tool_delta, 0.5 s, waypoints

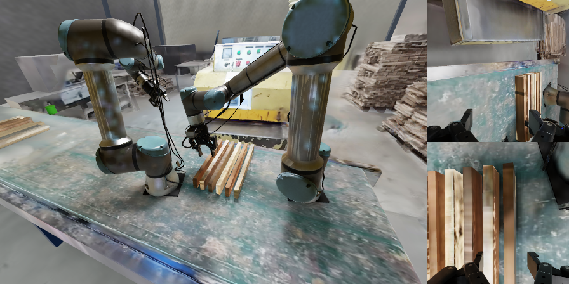R -50 485 696, 20 98 -7, -91 21 35, 64. L -312 339 1037, 64 71 -30, 64 -71 -30, 81. Camera 571, -2 51 86, 100 4 0

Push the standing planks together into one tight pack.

R466499527546500500523 L500500500500500500499
